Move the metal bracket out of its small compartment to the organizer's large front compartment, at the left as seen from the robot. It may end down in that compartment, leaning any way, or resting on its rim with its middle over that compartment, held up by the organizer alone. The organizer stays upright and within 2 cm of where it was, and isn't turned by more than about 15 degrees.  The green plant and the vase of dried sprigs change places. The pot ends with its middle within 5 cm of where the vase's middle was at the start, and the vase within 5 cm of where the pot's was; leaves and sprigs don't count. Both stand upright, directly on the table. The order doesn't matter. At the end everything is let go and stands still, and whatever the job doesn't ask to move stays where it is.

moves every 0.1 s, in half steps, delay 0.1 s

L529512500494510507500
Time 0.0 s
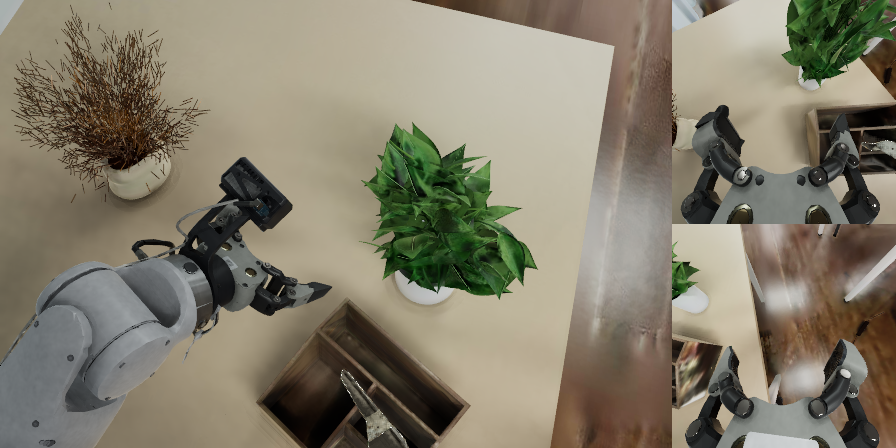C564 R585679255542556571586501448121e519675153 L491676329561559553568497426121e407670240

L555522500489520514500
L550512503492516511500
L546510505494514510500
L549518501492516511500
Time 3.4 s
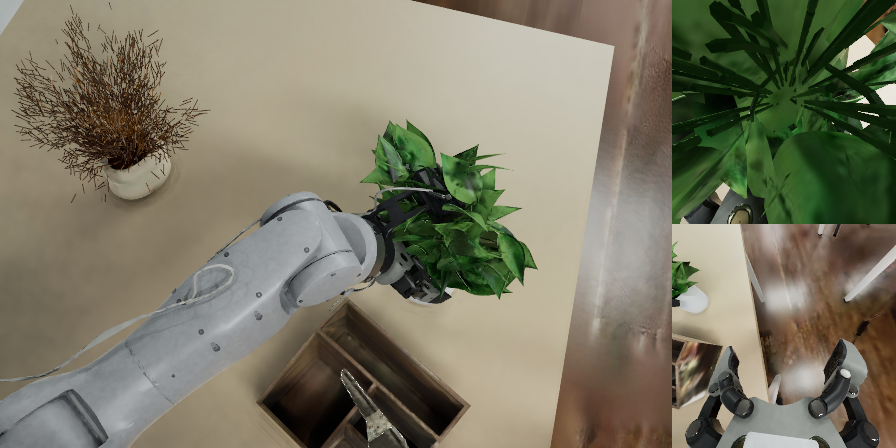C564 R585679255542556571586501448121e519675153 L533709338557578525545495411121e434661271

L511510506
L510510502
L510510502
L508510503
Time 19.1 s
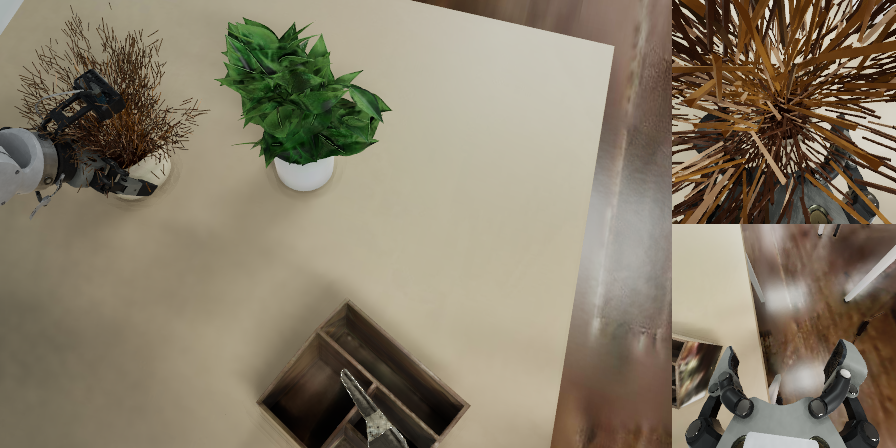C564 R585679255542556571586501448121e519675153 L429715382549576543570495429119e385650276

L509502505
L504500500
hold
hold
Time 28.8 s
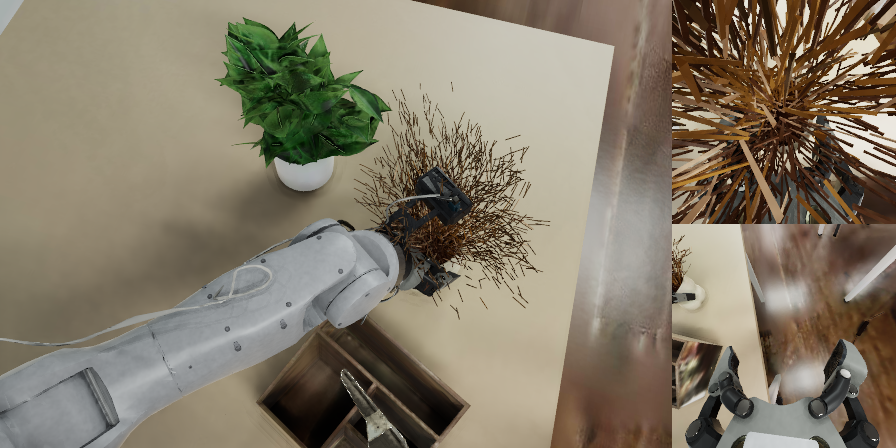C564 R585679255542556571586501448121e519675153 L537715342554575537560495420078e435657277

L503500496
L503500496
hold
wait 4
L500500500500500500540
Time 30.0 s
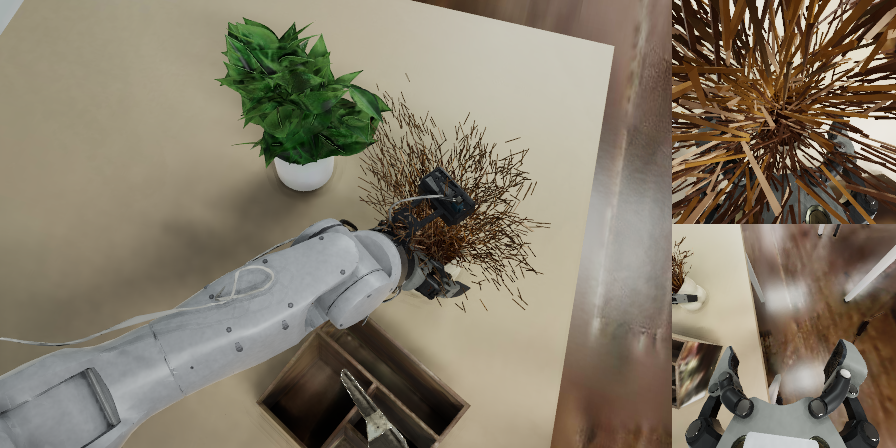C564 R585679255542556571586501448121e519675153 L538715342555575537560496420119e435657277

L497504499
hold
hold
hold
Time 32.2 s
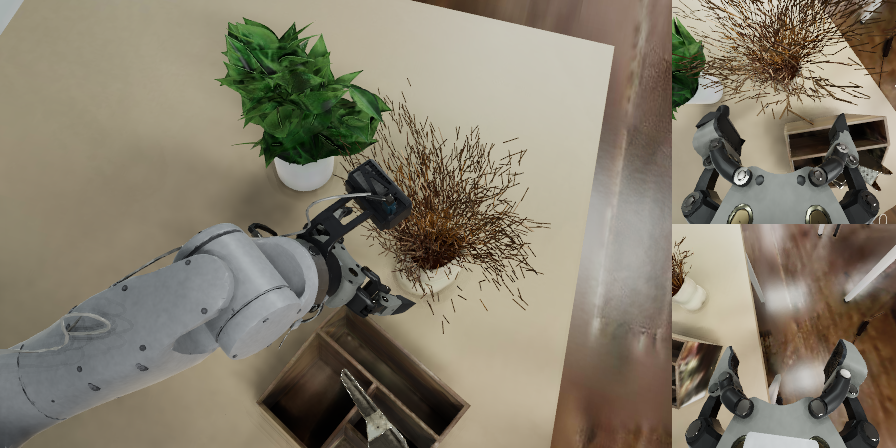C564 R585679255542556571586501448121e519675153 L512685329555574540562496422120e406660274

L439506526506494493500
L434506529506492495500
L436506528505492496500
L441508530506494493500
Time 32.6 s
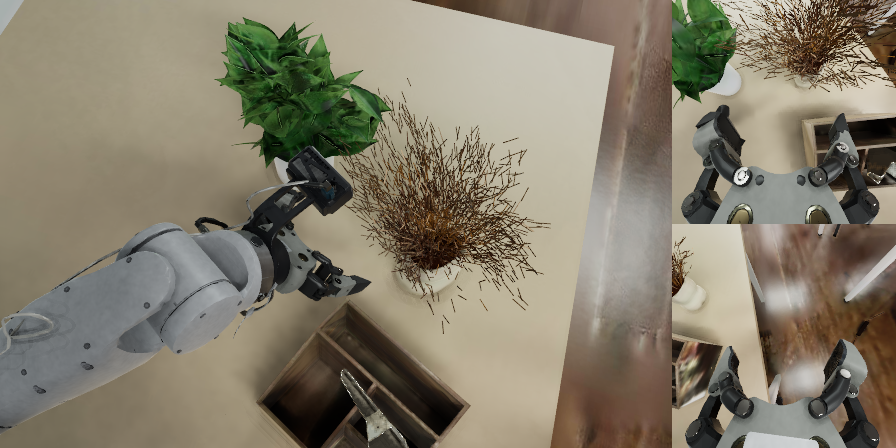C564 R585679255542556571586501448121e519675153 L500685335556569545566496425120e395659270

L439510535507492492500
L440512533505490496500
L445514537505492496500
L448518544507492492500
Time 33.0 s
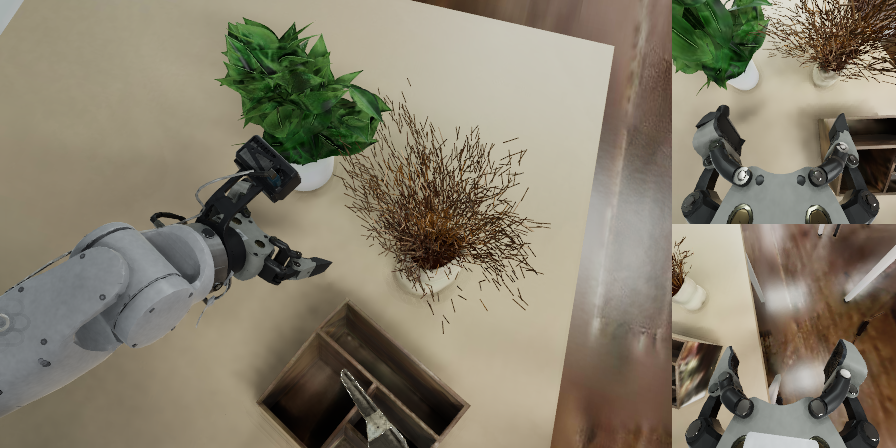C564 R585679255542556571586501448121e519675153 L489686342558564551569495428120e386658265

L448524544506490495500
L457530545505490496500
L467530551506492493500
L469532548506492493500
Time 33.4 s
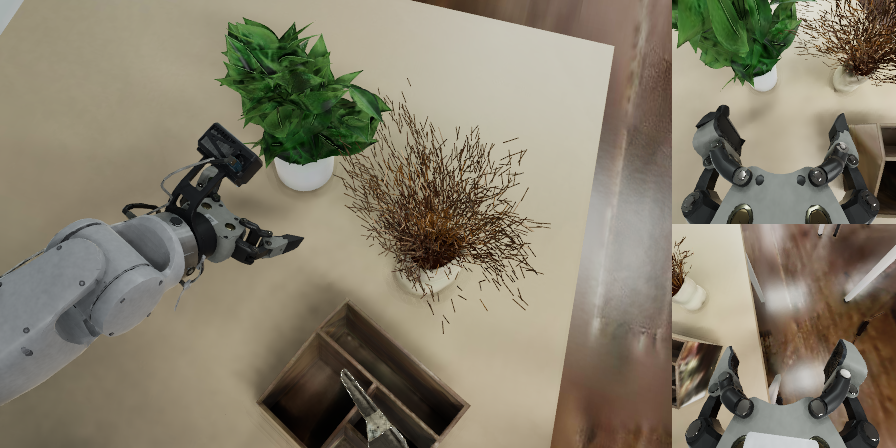C564 R585679255542556571586501448121e519675153 L480691352557558558574495432120e383657262

L481522529503494496500
L488518521502496499500
L490516527503496496500
L490516527
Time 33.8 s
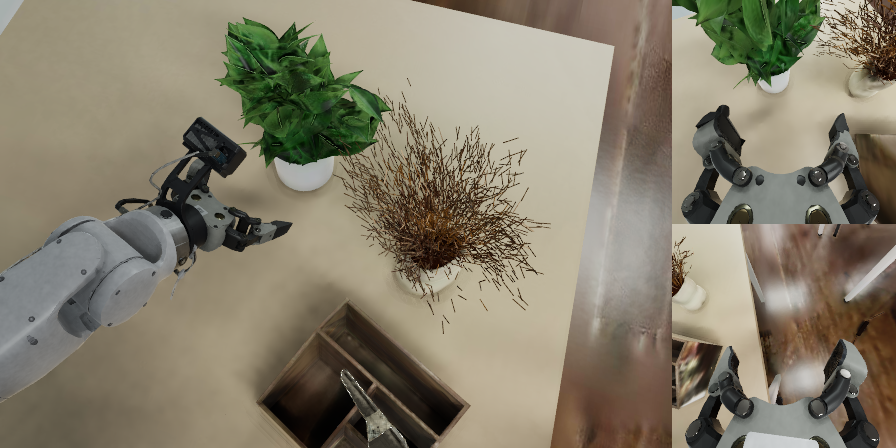C564 R585679255542556571586501448121e519675153 L477695358556555562576495435120e384658261

L491512522503496496500
L495508518e511508495
L495510513
L495506513502498499500
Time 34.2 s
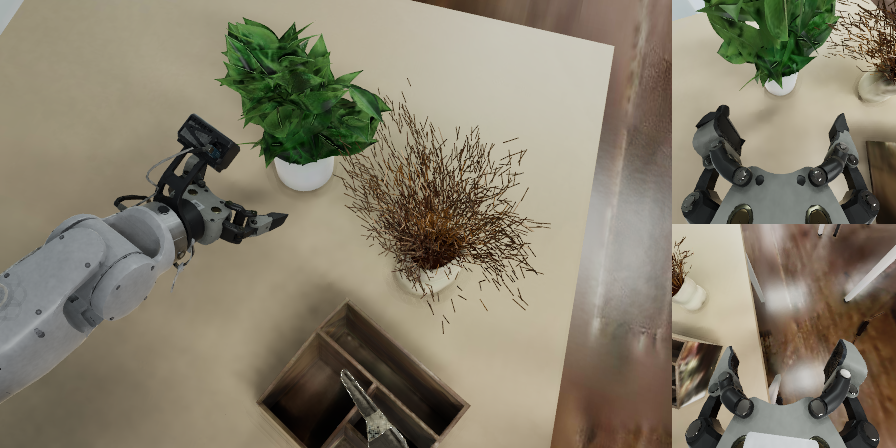C564 R585679255542556571586501448121e519675153 L476698361556554563577494436120e386659261

L495504513
L496508511501498497500
L497506512
L499504507
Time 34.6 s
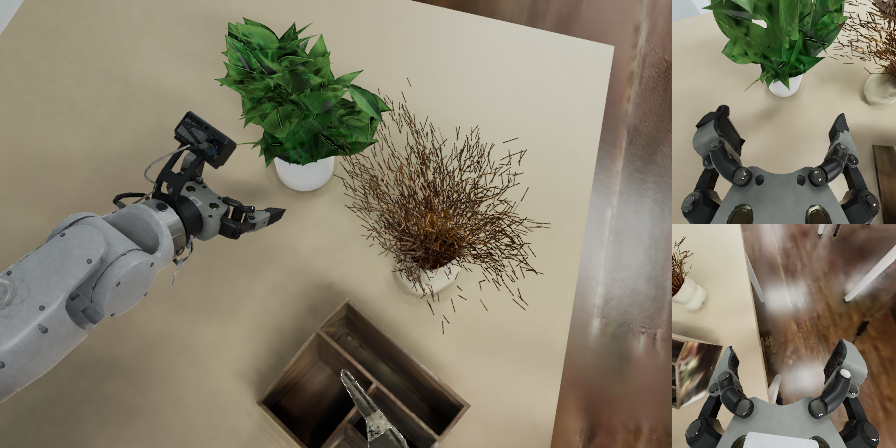C564 R585679255542556571586501448121e519675153 L474699364556552564578494437120e386659261

hold
hold
hold
L517510523502500499500
L534522544
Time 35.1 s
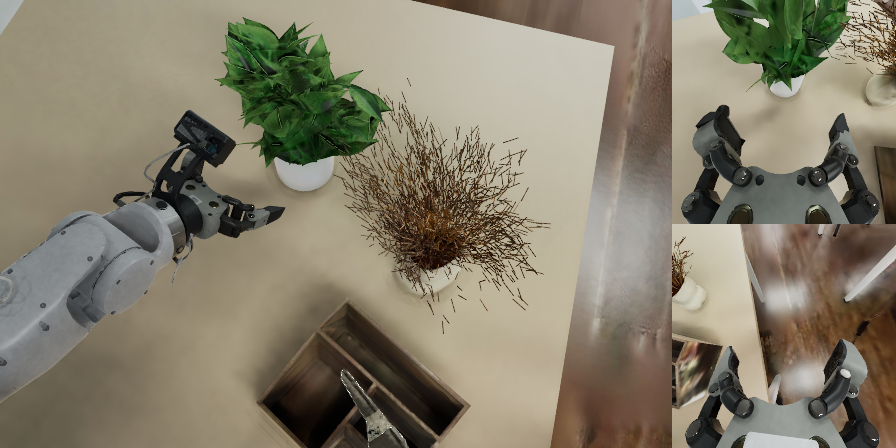C564 R585679255542556571586501448121e519675153 L475700366556552565578494438120e389660263

L540524547
L543524548501500502500
L541526549
L538524544
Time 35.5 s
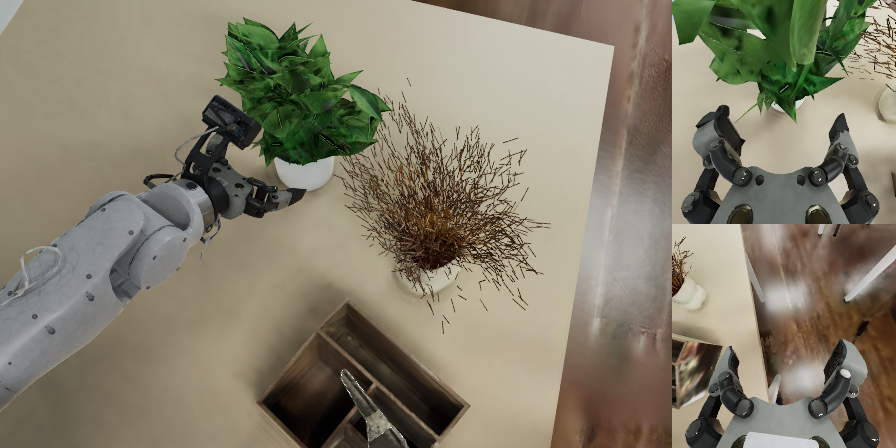C564 R585679255542556571586501448121e519675153 L483705376556552565578495438120e399660270

L524514528
L519510522
L519514522
L519514522
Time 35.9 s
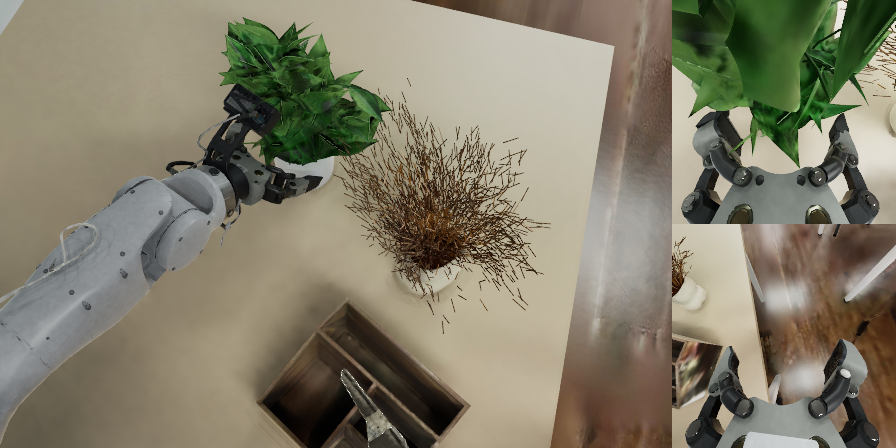C564 R585679255542556571586501448121e519675153 L488708382556552565578495438120e406660275

L517510518
L513508514
L511506510
L511506508
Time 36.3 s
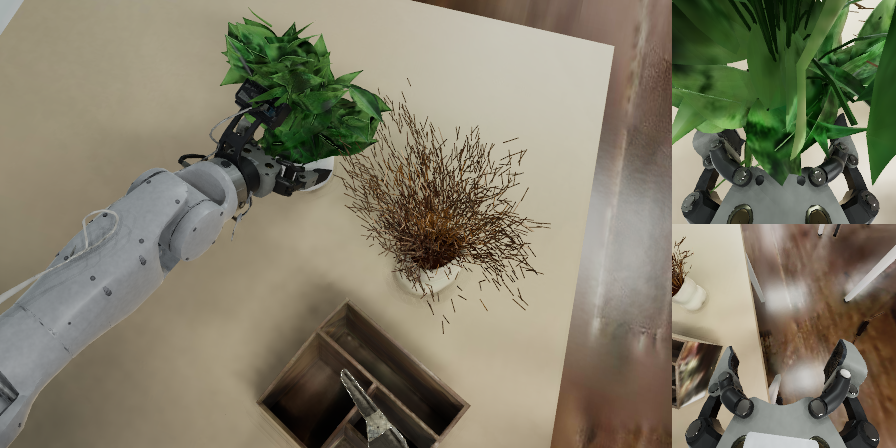C564 R585679255542556571586501448121e519675153 L490710385555552565578495438120e411659278

L511506508
L509506509
L509506509
L507504506
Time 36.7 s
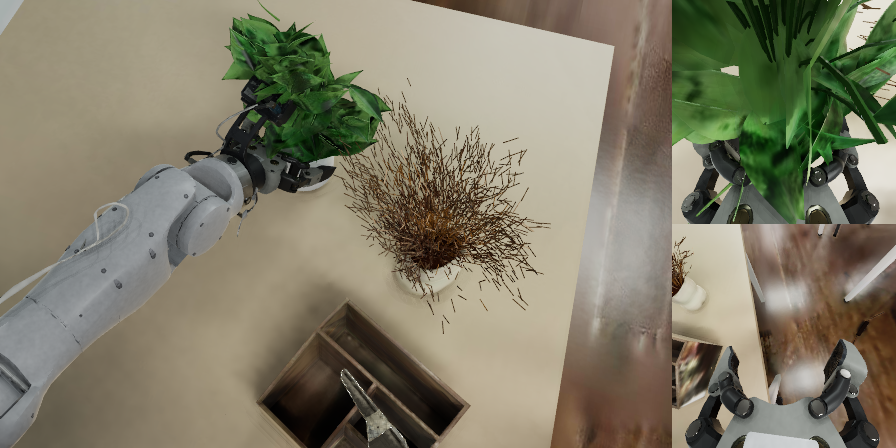C564 R585679255542556571586501448121e519675153 L492711387555552565578495438120e413658279

L504502500
hold
hold
hold
L501502497503500501460
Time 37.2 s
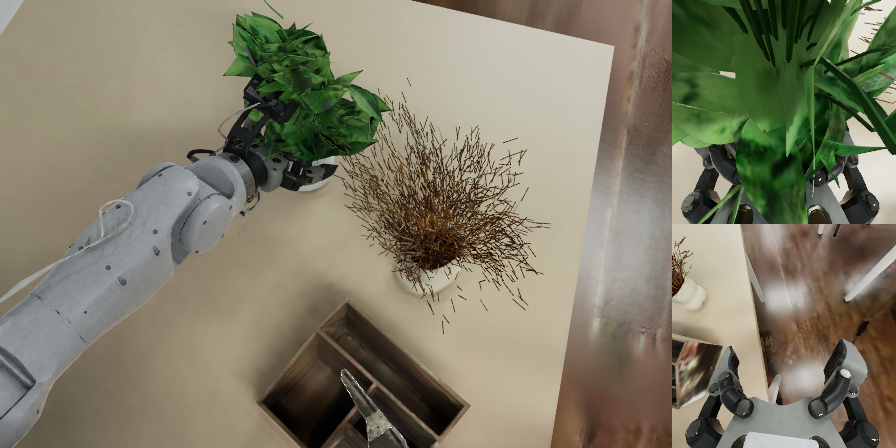C564 R585679255542556571586501448121e519675153 L492711387556552565578495438120e414657280

L499500498502500499460
L499502498500500500460
L500502500498500501460
L500502500500500500460
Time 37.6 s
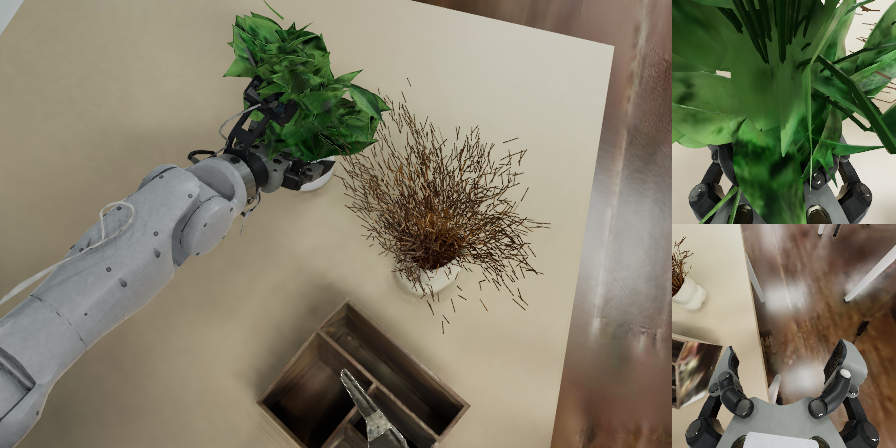C564 R585679255542556571586501448121e519675153 L492711387556551565578495438101e414658280

L498502501500500500460
hold
hold
L494466501
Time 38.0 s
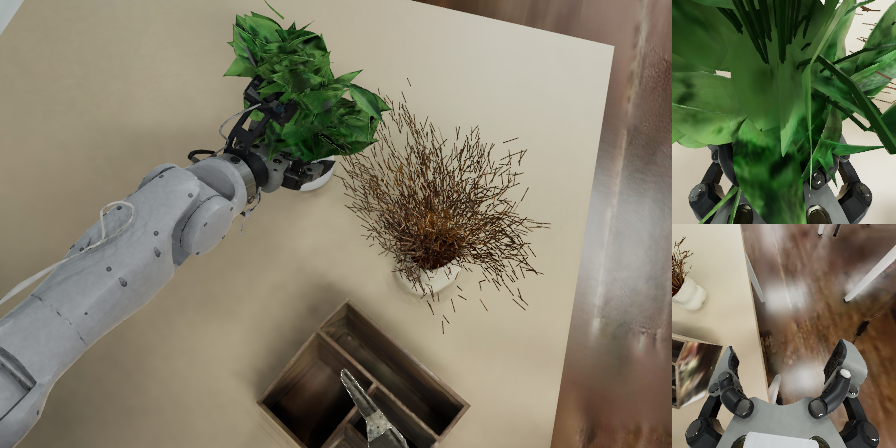C564 R585679255542556571586501448121e519675153 L492711387556551566578495438101e413657280

L489430501
L480402514
L474394521505500497490
L481434516
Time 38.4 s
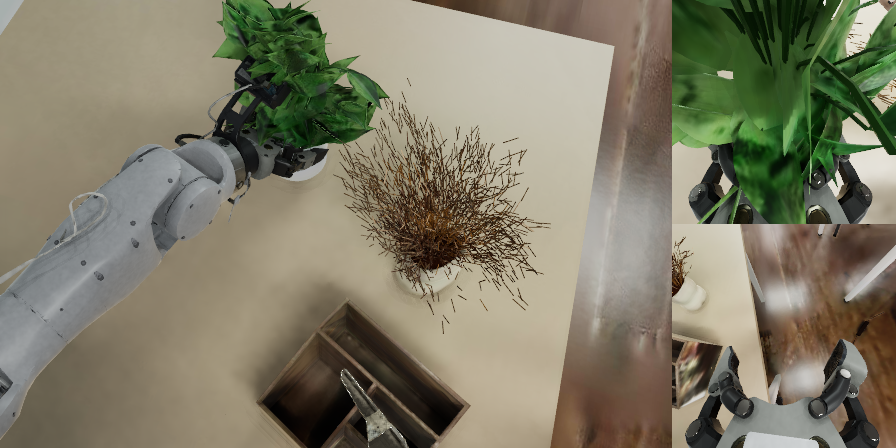C564 R585679255542556571586501448121e519675153 L488698387555554564578495437101e409657280

L496468511
L502490504
L504490503
L504488503
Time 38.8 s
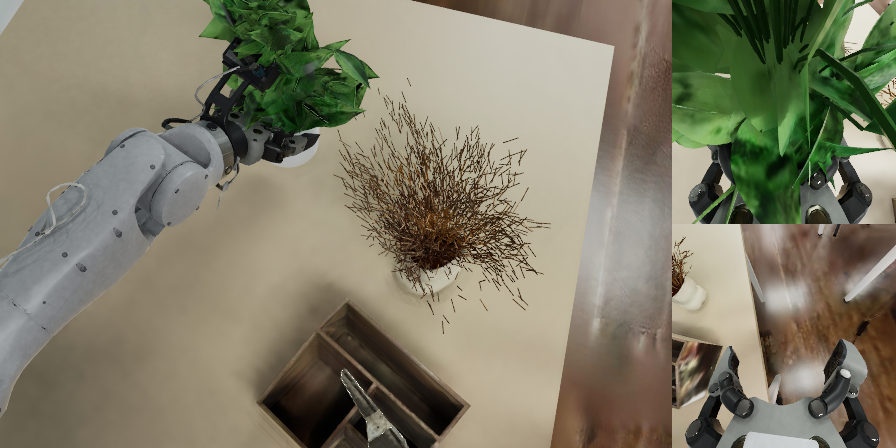C564 R585679255542556571586501448121e519675153 L487695388555553565578496437101e406656280

L504488505
L502490504
L502492504
L501494502
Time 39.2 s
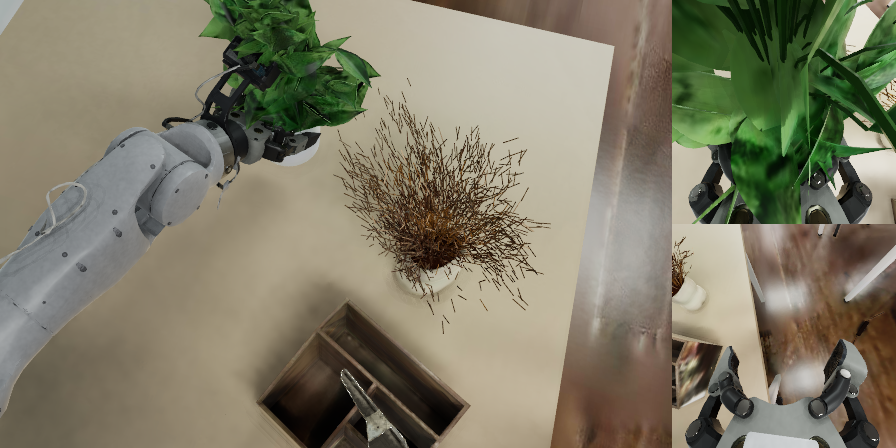C564 R585679255542556571586501448121e519675153 L488694388555552565578496437101e407656280

L501496502
hold
hold
hold
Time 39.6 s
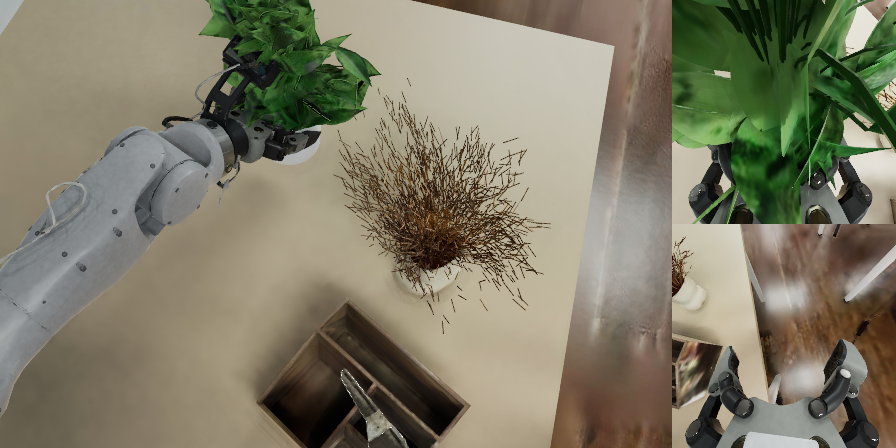C564 R585679255542556571586501448121e519675153 L488694388555552565578496437101e406656280

hold
L471498498
L440498495
L427502495
L428504492
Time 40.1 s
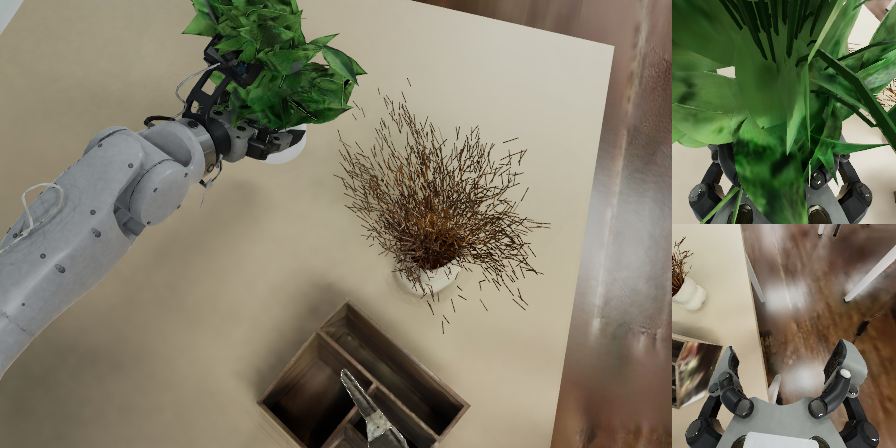C564 R585679255542556571586501448121e519675153 L479693388555551566578495438101e400656278

L428502492
L429502494
L430502493
L427502490
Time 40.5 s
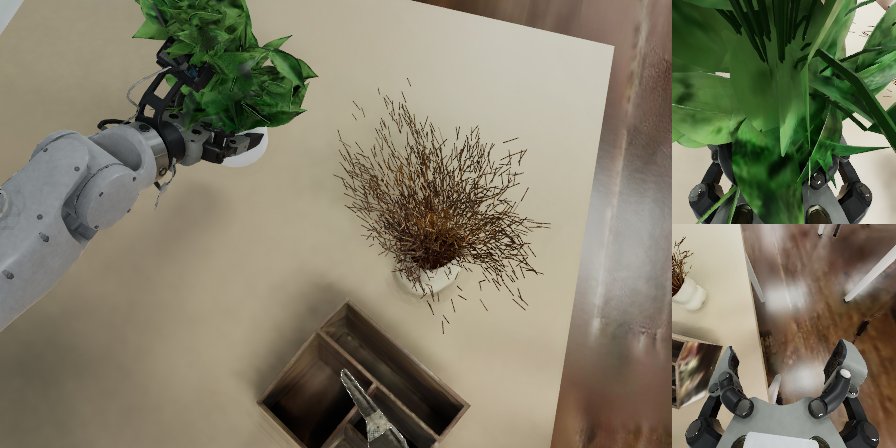C564 R585679255542556571586501448121e519675153 L465693387556551565578495437101e390654275

L430502491
L430502493
L428502492
L429502494
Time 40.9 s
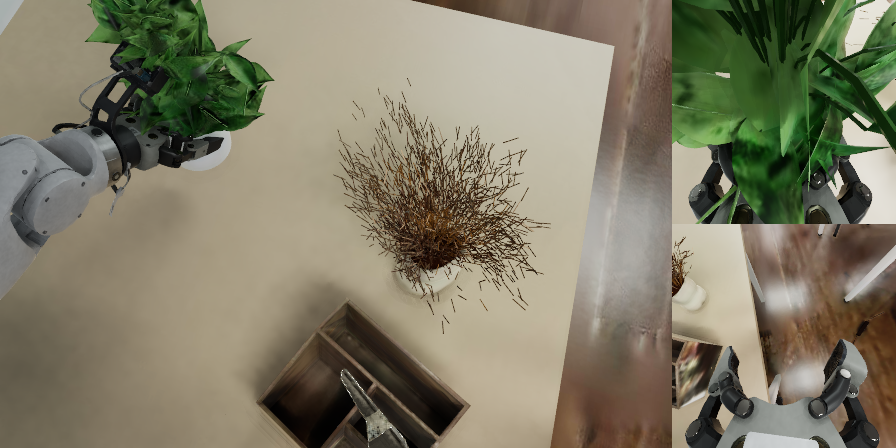C564 R585679255542556571586501448121e519675153 L451692385556551565578495437101e382652271

L430506491498498501490
L427508490e473494475
L430510493e476494478
L436528495
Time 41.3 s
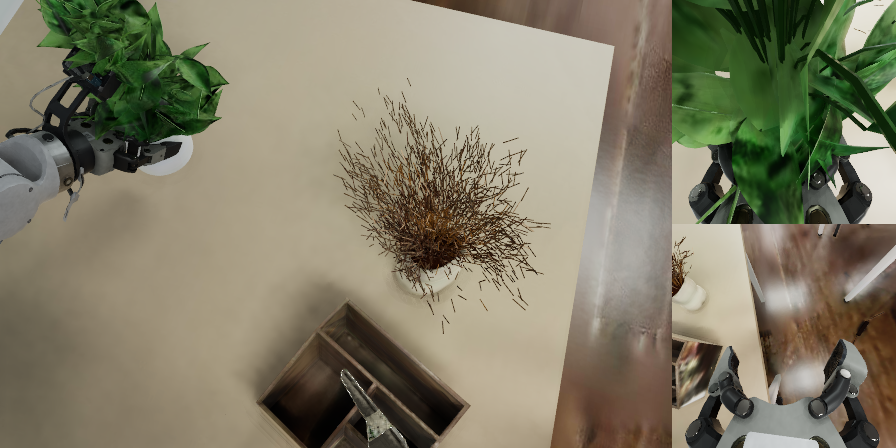C564 R585679255542556571586501448121e519675153 L438693384555551565578495438101e376650267

L444546493
L450552493
L471530496
L488528499
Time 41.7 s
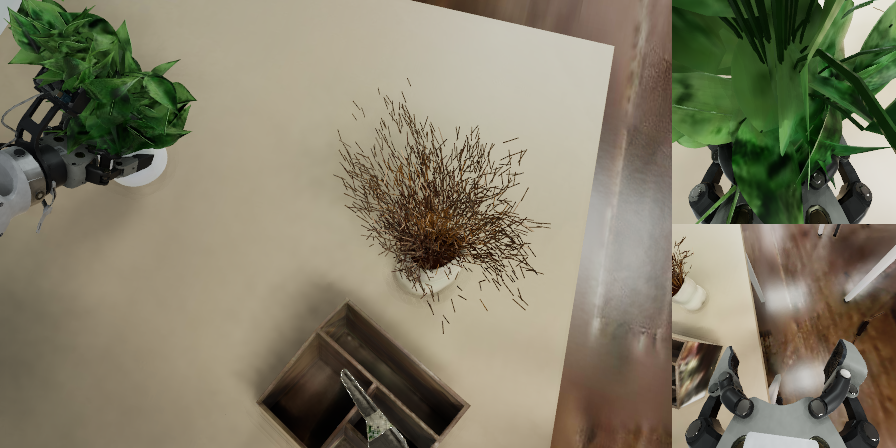C564 R585679255542556571586501448121e519675153 L429700383555552566578495438101e375650265

L497534499
L498538496
L500530496
L501524497
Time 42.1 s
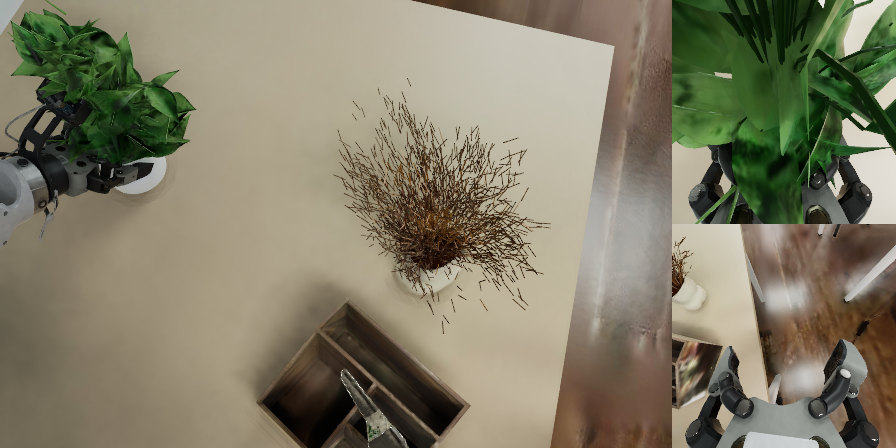C564 R585679255542556571586501448121e519675153 L429705383555551566579495438101e376651265

L501522497
L501518497
L501518497
L501518497
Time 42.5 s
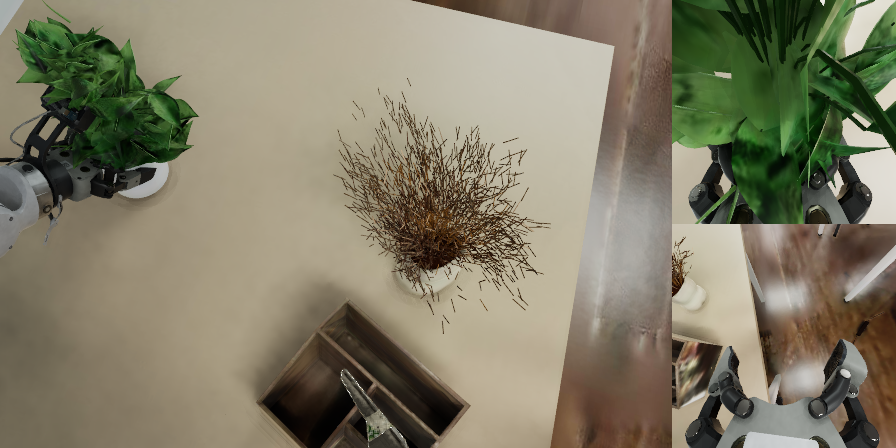C564 R585679255542556571586501448121e519675153 L429708384555551566579495438101e377652266

L498518496
L499512498
L501508497
L501504497
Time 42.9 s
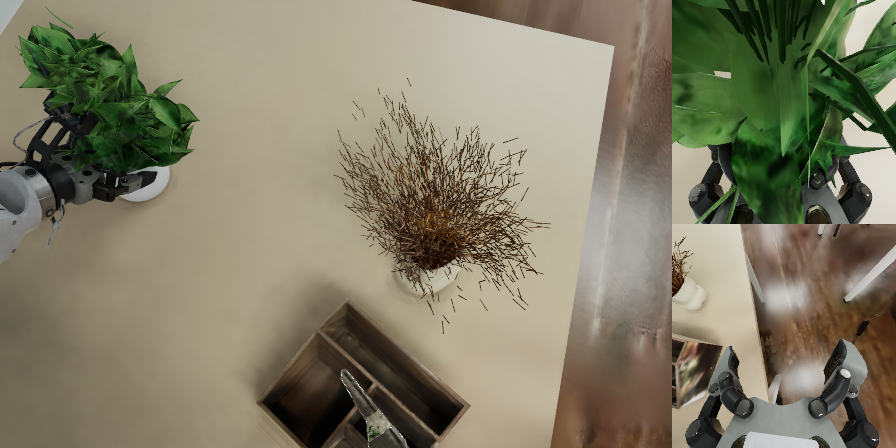C564 R585679255542556571586501448121e519675153 L429710383555552566579495438101e378652266

L501502497
L501504497
L501504497
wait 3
L499502498500500500520
L499502498500500500520
L499502498500500500517
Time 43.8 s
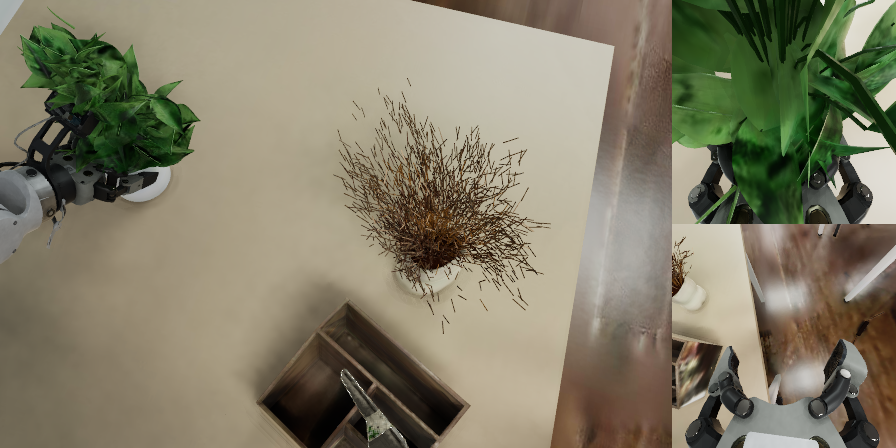C564 R585679255542556571586501448121e519675153 L429710383555551566578495438116e378652266

L499502498
L497502499
L499502498
hold
